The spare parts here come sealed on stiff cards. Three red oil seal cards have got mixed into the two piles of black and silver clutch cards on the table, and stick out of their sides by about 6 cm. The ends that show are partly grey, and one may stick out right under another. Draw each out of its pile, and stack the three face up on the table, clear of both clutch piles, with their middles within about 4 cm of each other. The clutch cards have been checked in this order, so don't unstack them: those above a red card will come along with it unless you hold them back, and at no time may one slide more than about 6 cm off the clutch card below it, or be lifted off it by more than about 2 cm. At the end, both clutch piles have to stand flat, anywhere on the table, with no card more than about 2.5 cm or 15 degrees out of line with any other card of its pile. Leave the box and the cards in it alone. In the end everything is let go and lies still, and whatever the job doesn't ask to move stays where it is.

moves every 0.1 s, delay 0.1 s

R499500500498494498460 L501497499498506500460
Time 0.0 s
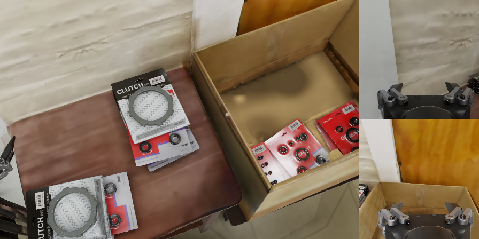C568 R598644339462558572588498548090e627602195 L406680317515527595599500485090e410689161

R499501499496488497460 L502493499496513500460
R497501502494480494462e505485536 L503491495494520503463e441454505
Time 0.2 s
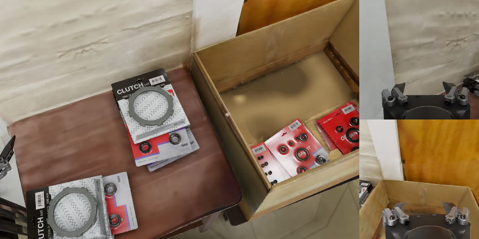C568 R597645338458560568584498554071e627601197 L408680317522529593597498478070e406686161

R493503503493474492481e506484548 L508492490492526504482e433439508
R485508504493471489492 L517498484491530508492
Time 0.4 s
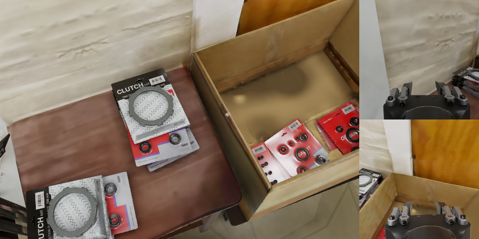C568 R595645337450566557574497568047e629599205 L411677315537533587592498461047e395678163

R477511505494470489500 L521499482492530509500
R467512506496469489500 L529501480493530511500
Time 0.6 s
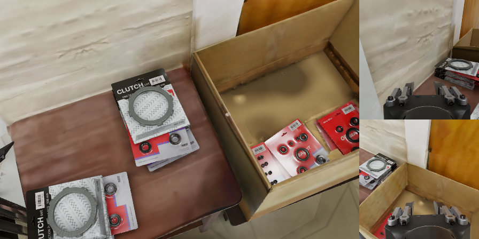C568 R591648337445573542557496582043e631598217 L416677311553540574581500441043e383667167

R463514507497470488500e485470557 L534502480495530513500e462454531
R456517505498470488500e472454554 L539503480496529515500e466455535
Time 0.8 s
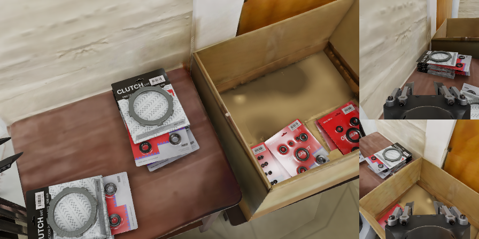C568 R584650338444578527536494593043e630596228 L423677307565548559566504425042e375658173

R454521504498470487500 L541505481497529516500
R452524504499471488500 L544505484499529517500
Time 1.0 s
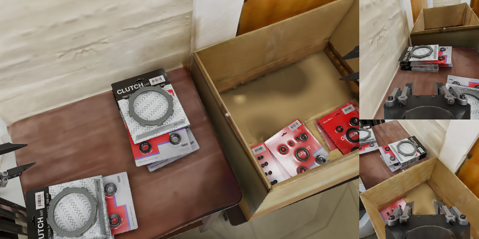C568 R575654339447583515515492599043e624587239 L431678302570557544548508413042e369649181

R450523505501471488500 L545505486500529519500
R448523505503472488500e454469545 L545505488501529520500
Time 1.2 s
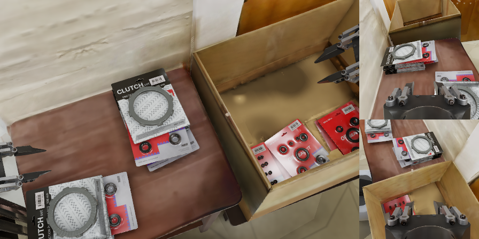C568 R565658340452588504493492599043e617581250 L440679299569566529528512405042e364642191

R447522505504472489500e449470542 L544505491502529520500
R447523503504472489500 L543506495503528520500
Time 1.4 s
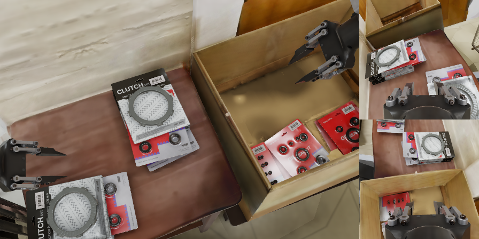C568 R554662341459591498472490596043e608575259 L449680297564575516507516401042e360632204

R447524504505472490500 L541507498504528521500
R445523504507472491500 L538506502506528521500
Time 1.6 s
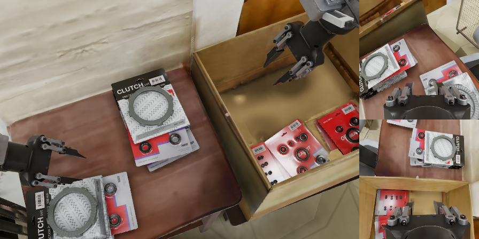C568 R544667342468594494453490588043e598571267 L457682296554584506485517403042e360620220

R445523504508472492500e447488528 L536505506507529520500
R445522503508472493500e447490524 L533504512508529519500
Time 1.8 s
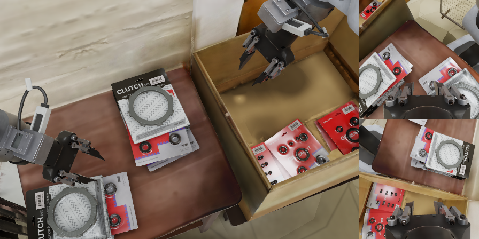C568 R533671344475597494436488576043e589569273 L465683297542591500463517409042e365609236

R448522504508472492500 L530504514508528519500
R447521505510471494500 L527505517509528518500
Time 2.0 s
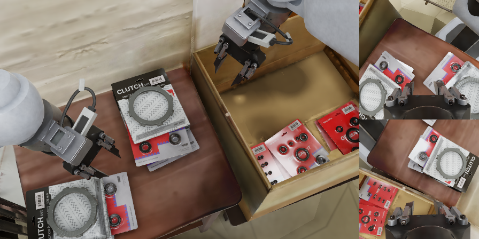C568 R522676345482598495421488560043e578567278 L471685299529596498442516420042e374599251

R447519506511471496500 L524505519510529517500
R450519503510471497500 L519506519510530515500e551468534
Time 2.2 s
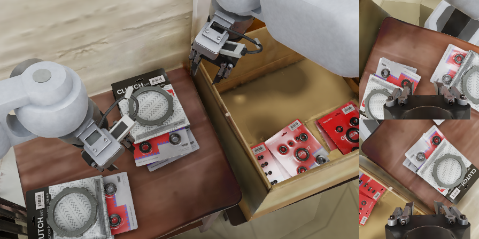C568 R512680347486599500410487541043e570567281 L476686303516599501425512435042e384592262

R451519503511470498500e485516520 L517506519511530514500e546472525
R454517503512469499500e496519520 L509508517511528512500
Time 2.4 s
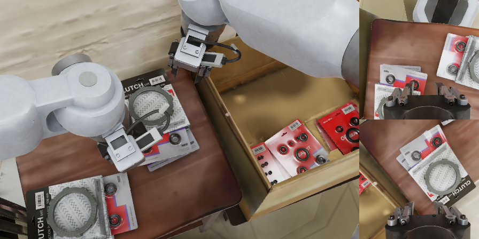C568 R502684348489599506403488520043e565569285 L480687306506600506411508454042e394586269

R453516501511469502500 L507509512510528509500
R461514500511468503500 L503509506507523506500
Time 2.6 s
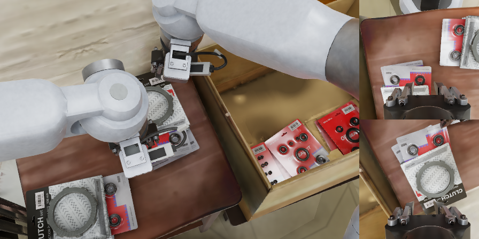C568 R493687350487598513401487496043e564572288 L481689310500599514404504474042e400583272

R468513500511468504500 L502509500505518504500
R478509498510471505500e522520511 L500507498503510502500
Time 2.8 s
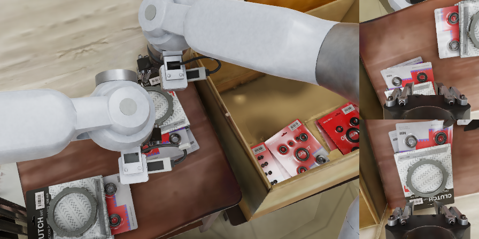C568 R486689351481597518405487472043e564575291 L482690312499598519401501489042e402583273

R485506497509473505500e526520509 L500505496501504501500
R492504496506480505500 L500502498
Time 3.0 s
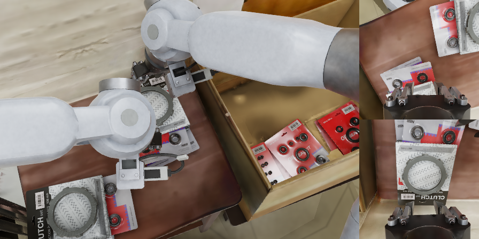C568 R482691352474594521414487451043e569578293 L482691311499598521400500495042e402583273

R496503495503485504500
R499501497501492502500
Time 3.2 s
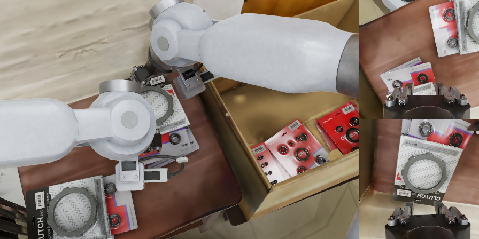C568 R481691351468592521422487439043e573581294 L482691311499598521400500495042e402583273

R499501498e499497498
Re496495498
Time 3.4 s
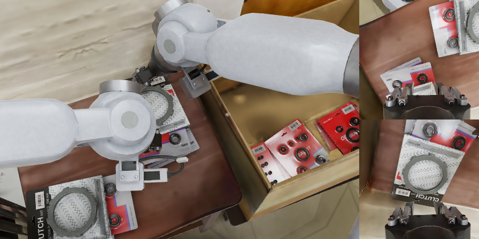C568 R480691351466592520424486436043e575582294 L482691311499598521400500495042e402583273

hold
hold
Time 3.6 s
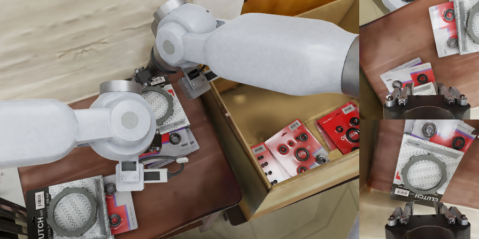C568 R480692351466592520425486436043e574581293 L482691311499598521400500496042e402583273

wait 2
R501507494 L500504502
R503513488 L501509503
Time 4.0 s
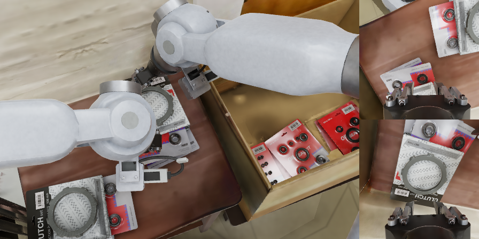C568 R480692351466592520425486436043e574581293 L482692311499598521400500496042e402583273

R503520487 L501513503
R501524490e491499503 L501515504
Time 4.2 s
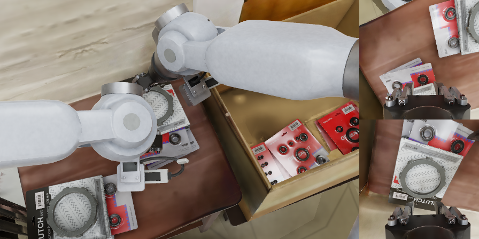C568 R480694348466592520424486436043e574582294 L482694312499598521400500496042e403584274

R500522496e487499504 L500515505
R500518499 L500514505
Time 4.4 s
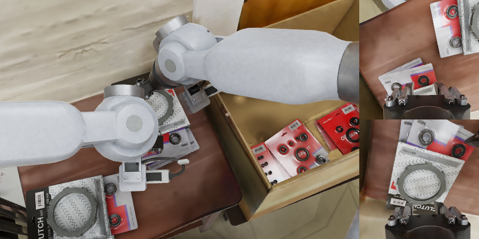C568 R480699347465592520424486436043e573582294 L483697312499598521400500496042e403585276

R499513503 L500512504
R498511503 L500511504
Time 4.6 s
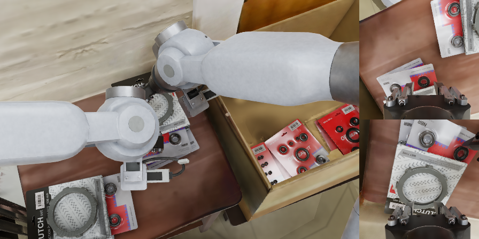C568 R480702346466592520425486436043e571583295 L483700313499598521400500496042e404586277

R499507503 L500510504
R500505502 L499509504
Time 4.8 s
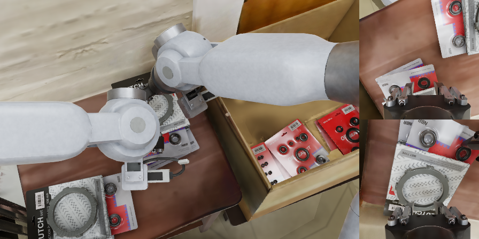C568 R479704347466592520425486436043e570584296 L483702314499598521400500496042e405587278

R500504502 L499508503
R499504502 L500506503
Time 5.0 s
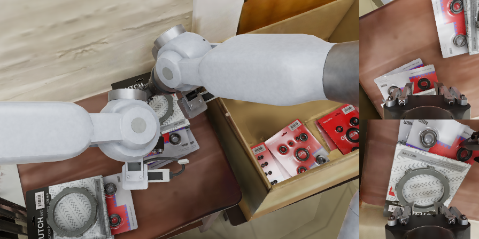C568 R479705347466592520424486436043e570584296 L483704314499598521400500496042e405588279

R499504502 L500505502
R500504502 L500504503
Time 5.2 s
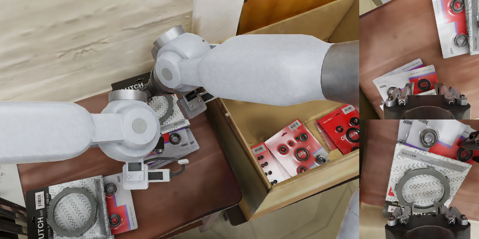C568 R479706347466592520424486436043e570584297 L483705314499598521400500496042e405589279

R500505502 L499502502
R500505502
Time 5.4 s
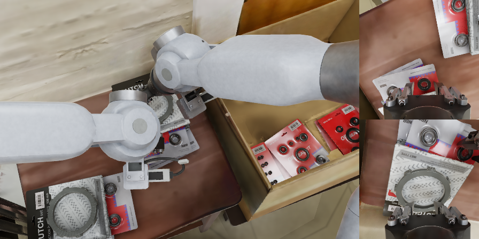C568 R479706347466592520425486436043e569585297 L483705315499598521400500496042e405589280

R501504501
R501504500
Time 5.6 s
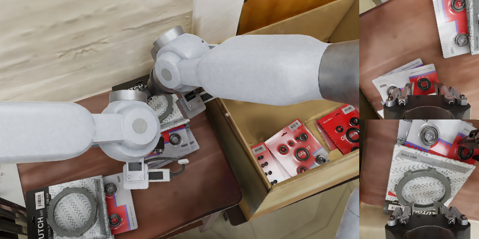C568 R479706348466592520424486436043e569585297 L483706315499598521400500496042e405589280

R501503500
R501503500
R502503499
R502503499
R501503499
R501503499
R502503499
R502502499
R502502499
R502503499
R502503499
R502502499 L500500500500499500460
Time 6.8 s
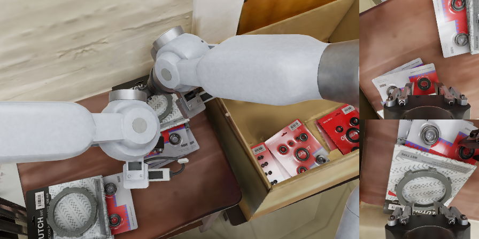C568 R479706348466592520425486436042e569585297 L483706315499598521400500496042e405589280

R502502499 L500500500500499500460
R502503499 L501500499500500500470
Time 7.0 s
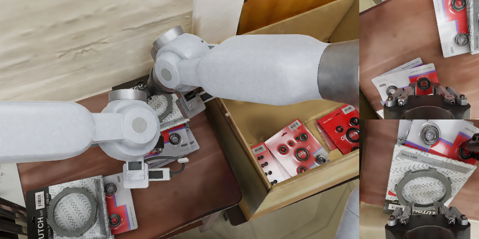C568 R479706348466592520425486436042e569585297 L482706315499598521400500495029e405589280

R501502499 L501500499500500500472
R501502499 L501500498500500500472
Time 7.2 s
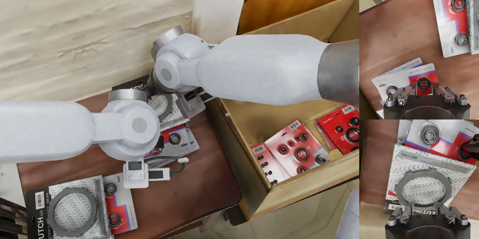C568 R479706348466592520425486436042e569585297 L482705315499598521400500495028e405589280

R502502499 L502500497500499500472
R502502499 L503500496
R502503499 L503500494499499500490
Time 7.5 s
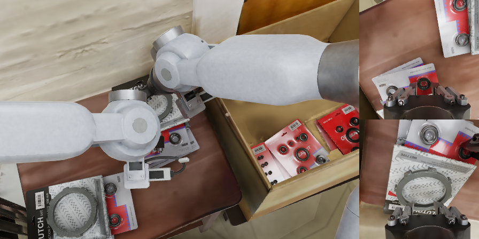C568 R479706348465592520425486436042e569585297 L483705315499598522400500494028e406589280

R502502499 L507499487499496500490
R502502499 L511499479499494500490
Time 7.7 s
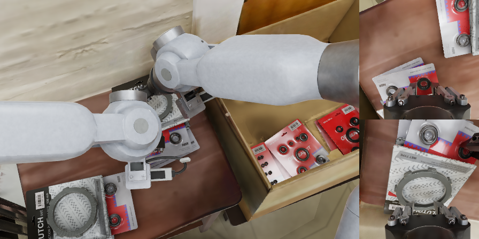C568 R478706348465592520425486436042e569585297 L483705315498598522400500491028e406589280

R502502499 L515498469498495500490
L518497464498495500490
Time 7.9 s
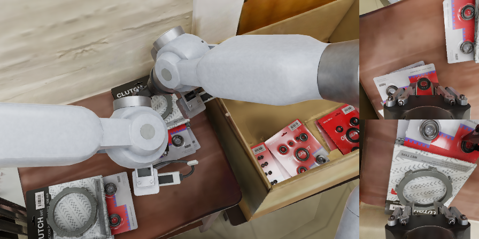C568 R479707348466592520425486436042e569585298 L485705311497598521401500486028e408588281

L518492463495498498490
L516487463491501496490
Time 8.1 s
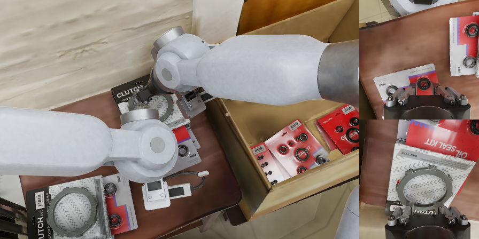C568 R479707348466592520424486436042e569585298 L489704303497598518402500482028e410588282

L514483467489501494490
L514482469488501494490
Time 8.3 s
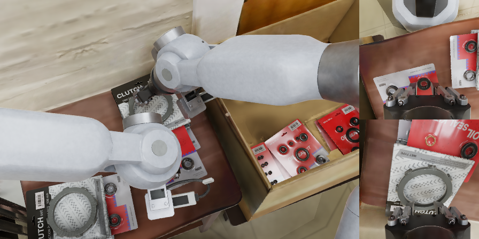C568 R479707348466592520424486436042e569585298 L491702296500599511402502482028e409588281

L512486473491501495490
L511490478495500496490
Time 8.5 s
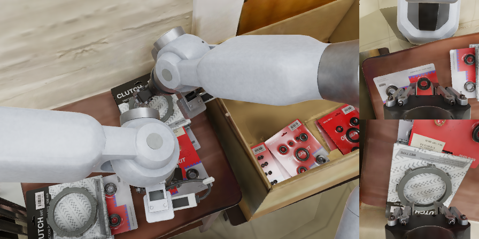C568 R479707348466592520424486436042e569585298 L494699289504600502402504482028e407588280

L506495486497500498490
L503498496
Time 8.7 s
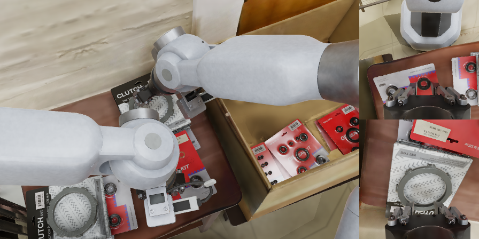C568 R479707348466592520424486436042e569585298 L496697285506600499402506482028e407589280

hold
hold
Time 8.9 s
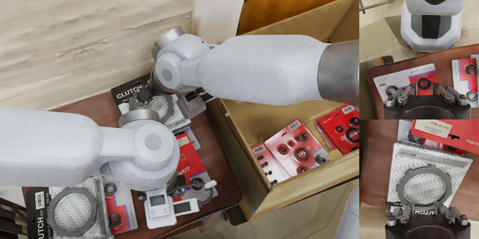C568 R479707348466592520424486436042e569585298 L496697285506600498402506482028e406589280

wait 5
R500490498
R502480497
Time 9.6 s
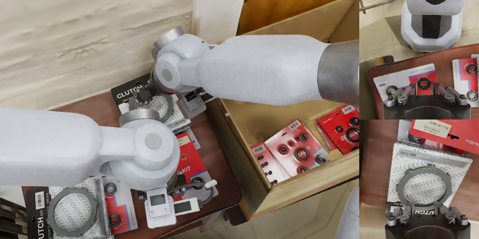C568 R479707348466592520424486436042e569585297 L496697285507600498402506482028e406589280

R500475499 L498490501503497502490
R497475504 L497480502506493504490
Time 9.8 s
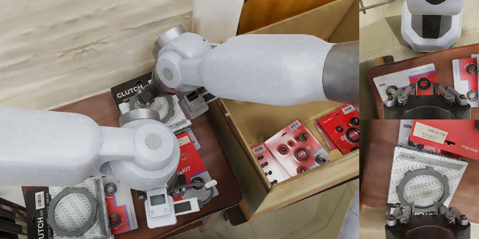C568 R481704346467593519424486436042e570583296 L496696285506600499402506481028e407588280

R494477504 L491478506514486507490
R494477504 L484481509519480509490
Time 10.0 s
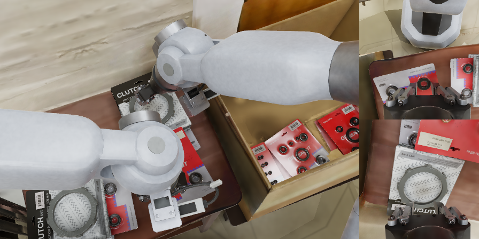C568 R481701346467593519424486436042e571582294 L495692286502600506404504473028e408584278

R494483506e496489493 L475487512520477509490
R494489509e494492496 L469491517520475508490e528463481
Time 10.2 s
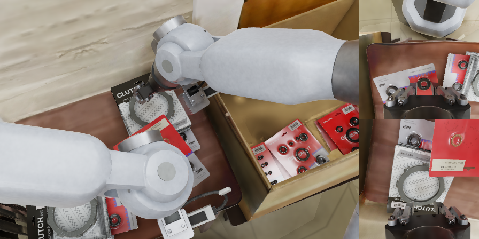C568 R480698346467593518425486436042e571580293 L491688289494598519409503458028e413577275

R496493508 L461498520517472505490e548432445
R496493506 L454502525514470503490
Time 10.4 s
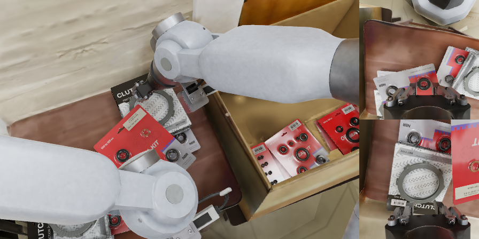C568 R480698346467593519425486436042e570579293 L486688292486595529419506442028e419568269

R496493505 L442503535509467501490e533459452
R496493504 L442507535503468497490e501489482
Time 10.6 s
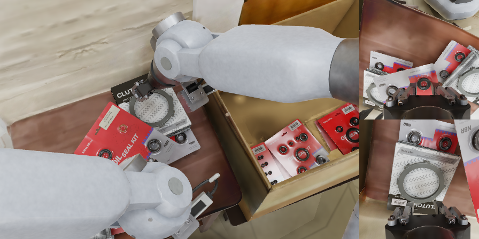C568 R480698347467593519425486436042e569579293 L477689296479592532434511426028e428557258

R496493504 L448514532496469494490
R496493505 L450519529491471492490
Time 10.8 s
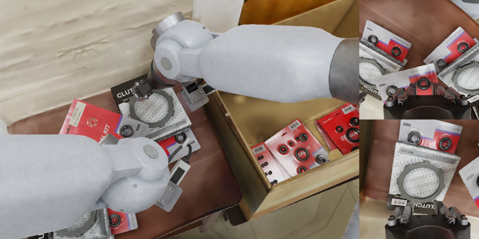C568 R480698347467592519425486436042e569579293 L466690303476593527452512413028e428555255

R496495504 L455526526489475493490e486515519
R497496502 L459531523489479494490e496516523
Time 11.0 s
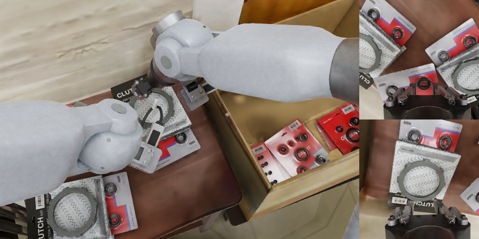C568 R480697347467592519424486436042e569579293 L458695308477596515470508405028e423558258

R498498500 L467534519493487498490
L475537514497493500490
